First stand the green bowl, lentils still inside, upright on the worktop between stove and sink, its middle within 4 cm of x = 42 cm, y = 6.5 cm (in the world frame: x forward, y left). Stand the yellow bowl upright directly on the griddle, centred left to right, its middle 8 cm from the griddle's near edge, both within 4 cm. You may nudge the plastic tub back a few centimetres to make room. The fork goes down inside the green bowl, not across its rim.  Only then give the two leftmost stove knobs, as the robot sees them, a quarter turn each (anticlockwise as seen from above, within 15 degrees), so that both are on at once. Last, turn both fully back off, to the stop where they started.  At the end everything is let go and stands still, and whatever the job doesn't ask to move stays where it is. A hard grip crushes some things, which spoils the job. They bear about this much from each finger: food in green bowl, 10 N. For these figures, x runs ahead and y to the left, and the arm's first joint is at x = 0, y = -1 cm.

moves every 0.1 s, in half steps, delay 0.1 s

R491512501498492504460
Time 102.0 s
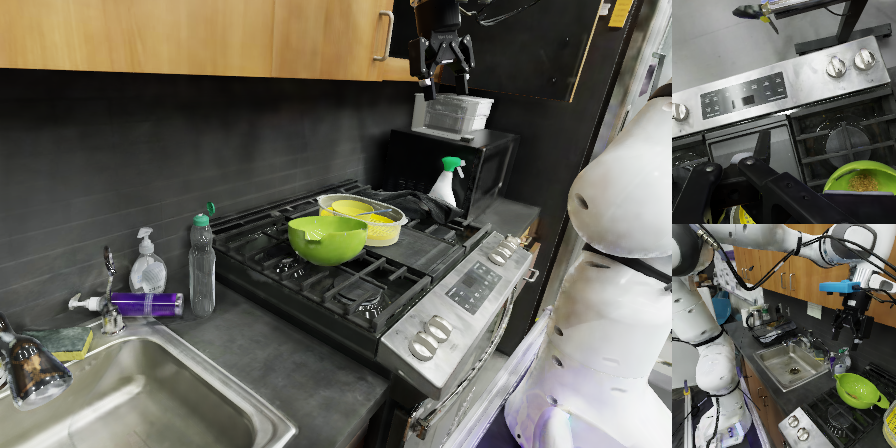C522 R551520448529595485422514438088e589446354

R484524502498484506460
R468546504495472511460
R455564505493462517468
R446574504492456520478
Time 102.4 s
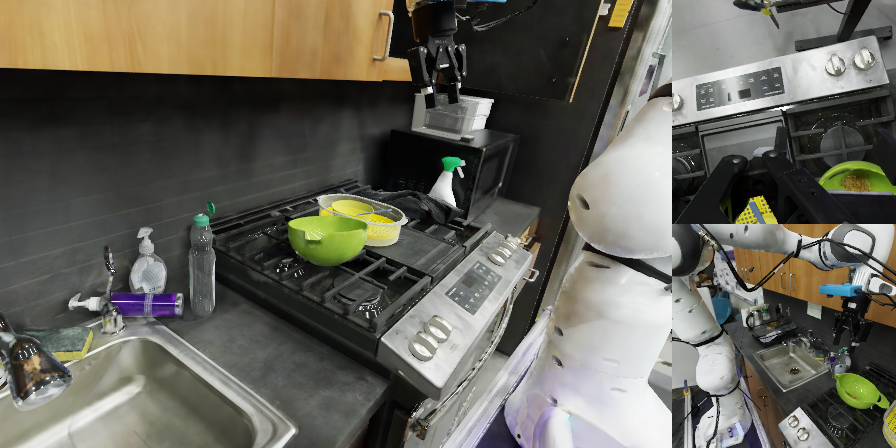C522 R549523448528595486428512432061e588446355

R445578503491452522487
R446578504491452522500
R446578504491452522500
R446576504491452522500
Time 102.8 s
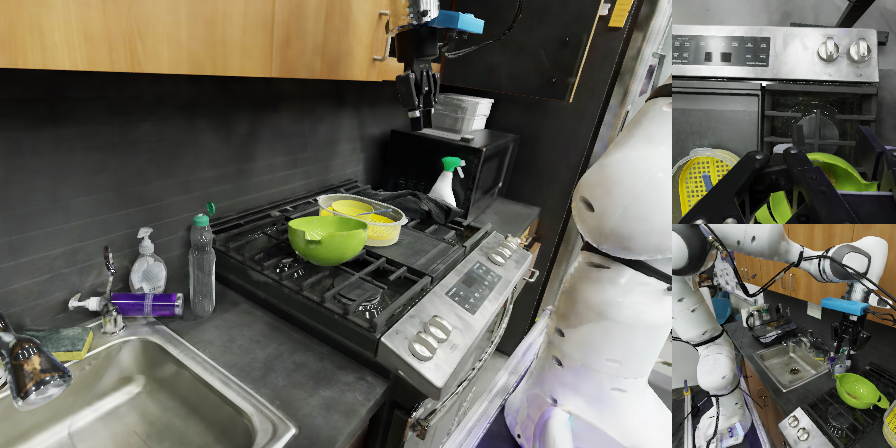C522 R540536449522597488448502415044e587446357

R446576504491452522500
R446576504490452524500
R446576506490452524500
R446576506491452522500
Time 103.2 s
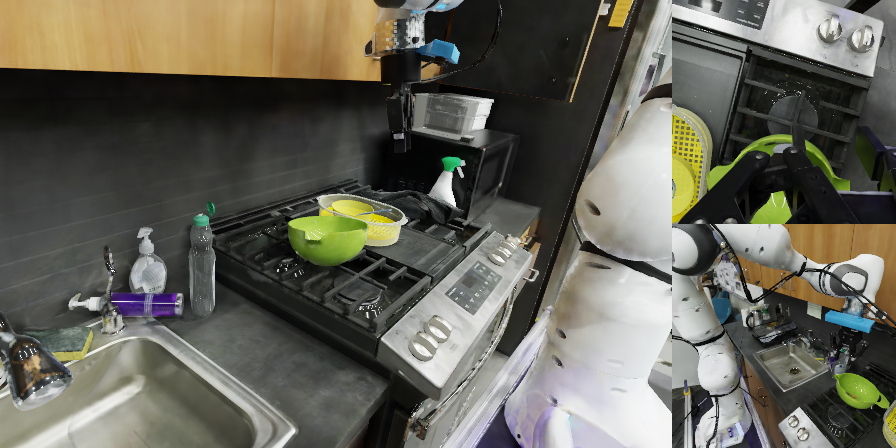C522 R533547449516598488470494405044e584447360

R448576506491450522500
R448578506491450522500
R448578506491452522500
R449578507491452522500
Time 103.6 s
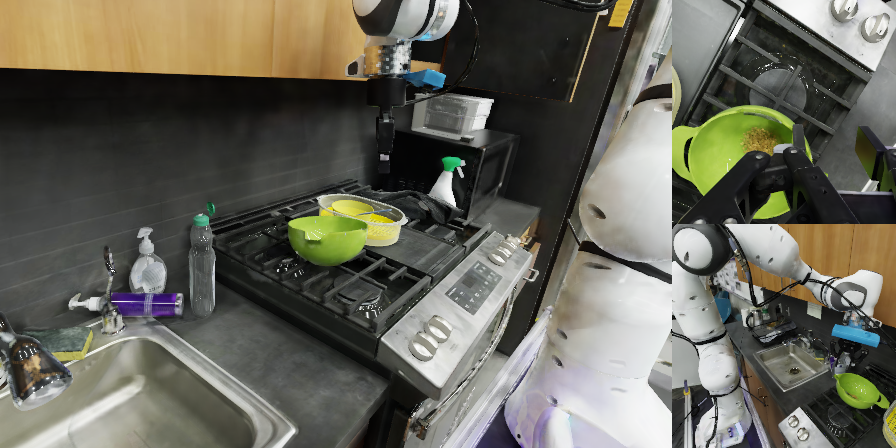C522 R526557450510599487493488401044e580447365

R449578507491452522500
R465554507493466517500
R469550507494468515500
R471544507496470516500
